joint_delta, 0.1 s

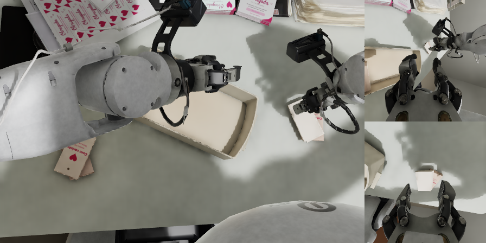R joints 2 -34 -25 -110 2 34 59, 330 -243 68, 1 0 -100, 37 -93 1, 72. L joints 21 -39 0 -117 -33 15 -13, 353 -13 203, 25 -80 -55, -27 -60 75, 37. Camera 146 206 876, 18 -20 -96, -5 -98 20

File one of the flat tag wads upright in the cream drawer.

R491492498509500500489501 L500500500500500500500499
